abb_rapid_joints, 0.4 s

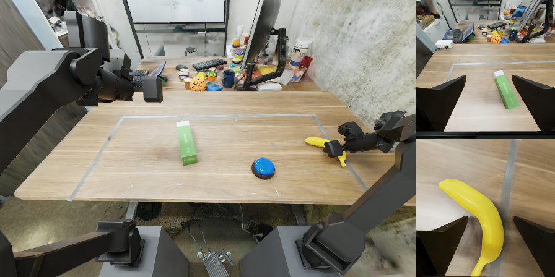R joints -44 116 74 -27 -24 -52, 367 -505 20, 52 6 -85, 21 -98 6, 86. L joints -1 68 75 -45 1 0, 347 241 296, 79 -3 -61, -3 -100 2, 86. Camera -69 29 545, 69 1 -73, 1 -100 -1
T_ROB_R: MoveAbsJ [-43.7,116.2,74.3,-26.5,-23.8,-51.9], vmax, fine, tool0;
T_ROB_R: g_MoveTo 86.0;
T_ROB_L: MoveAbsJ [-1.0,68.2,74.7,-44.5,1.0,-0.5], vmax, fine, tool0;
T_ROB_L: g_MoveTo 86.0;

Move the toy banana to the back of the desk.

T_ROB_R: MoveAbsJ [-43.7,116.3,74.3,-26.4,-23.9,-51.4], vmax, fine, tool0;
T_ROB_R: g_MoveTo 9.0;
